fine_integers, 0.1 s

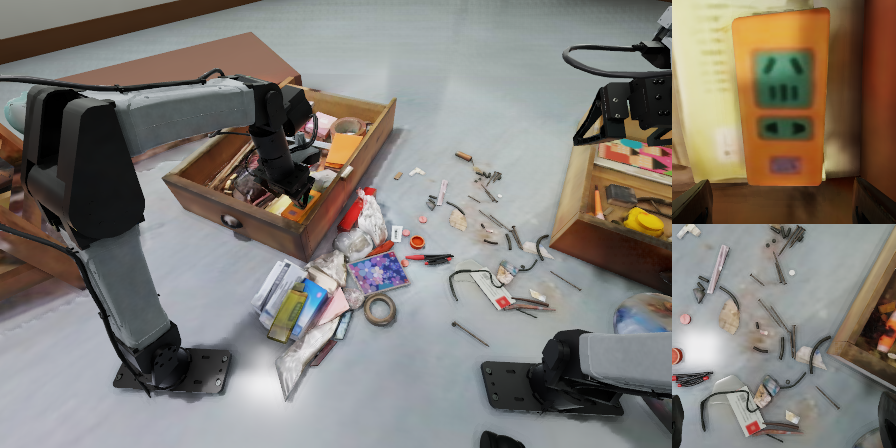R 270 -372 308, 47 1 -88, -1 -100 -2, 98. L 341 145 106, 8 -4 -100, -48 -87 0, 69. Camera -82 -2 555, 61 7 -79, 5 -100 -5
27008,-37156,30785,-30285,306,-7573,9820,34060,14509,10582,30222,-7811,1303,6924

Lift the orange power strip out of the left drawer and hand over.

27006,-37154,30786,-30284,306,-7572,9820,34951,13965,7513,30133,-7735,1754,6784
